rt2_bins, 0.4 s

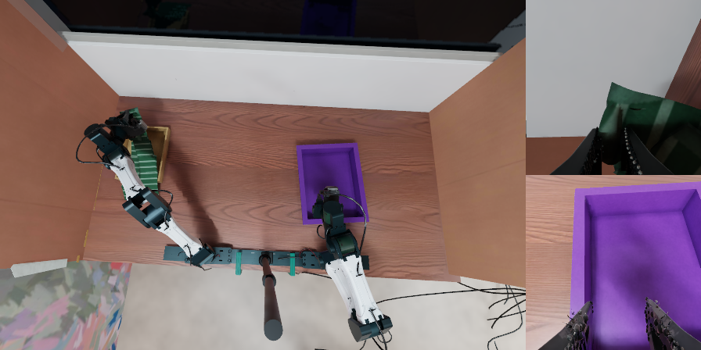R 252 -211 198, 75 2 -66, 3 -100 0, 37. L 549 594 251, 96 -4 -27, -27 -23 -93, 11. Camera 73 19 1164, 26 1 -97, 4 -100 0

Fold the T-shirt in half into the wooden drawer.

0 128 128 128 128 128 128 155 128 128 127 128 128 129 255
